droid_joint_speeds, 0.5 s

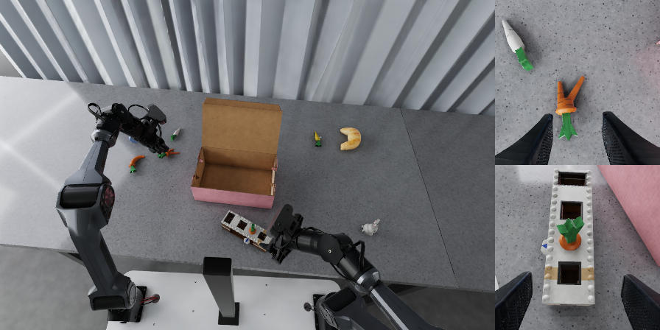R joints 30 55 -29 34 36 -55, 173 -109 80, 34 60 -72, 88 -48 2, 70. L joints 5 119 -106 -22 69 55, 474 265 86, 31 -30 -90, -72 -69 -1, 39. Camera -100 -31 834, 56 -1 -83, 3 -100 3

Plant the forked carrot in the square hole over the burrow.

[0.00, 0.00, 0.00, 0.00, 0.00, 0.00, 0.30, 0.03, -0.01, 0.05, 0.01, -0.03, -0.02, 0.60]
